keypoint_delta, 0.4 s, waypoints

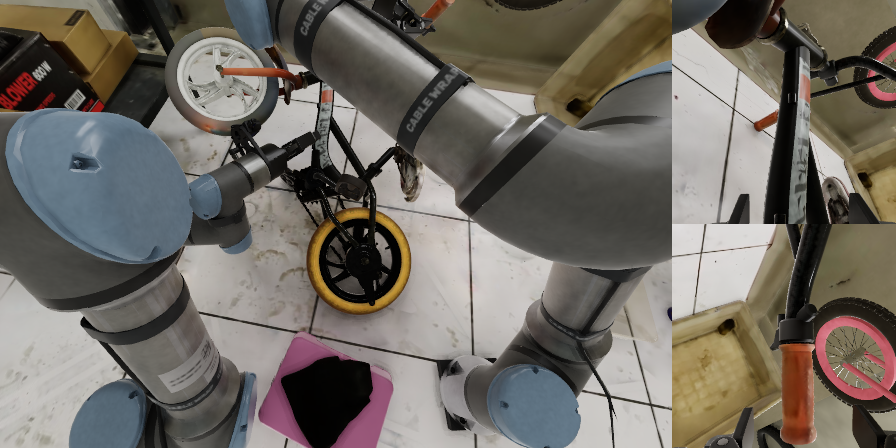R 187 313 664, 81 33 48, -26 -53 81, 69. L -59 536 499, 61 28 74, 62 -76 -22, 69. Camera 741, 1 90 44, 100 -2 0

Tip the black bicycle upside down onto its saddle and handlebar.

R525514545503500455535508456 L515533548506465484539474491
